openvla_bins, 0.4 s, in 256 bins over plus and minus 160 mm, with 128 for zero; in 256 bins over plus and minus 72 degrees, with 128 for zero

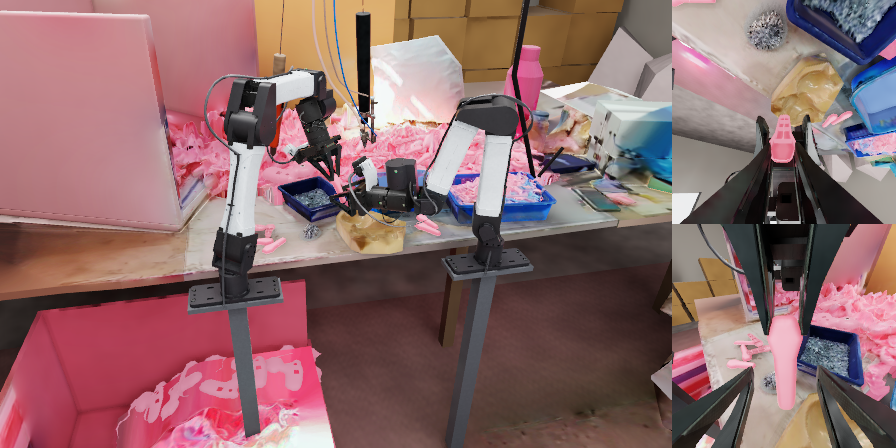R 12 -78 1319, -87 -11 49, 48 -44 76, 64. L -9 -128 1307, 35 91 23, 54 -40 74, 25. Camera 727, 0 -87 -50

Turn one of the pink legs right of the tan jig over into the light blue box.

128 128 128 128 128 128 167 127 128 129 129 128 128 0
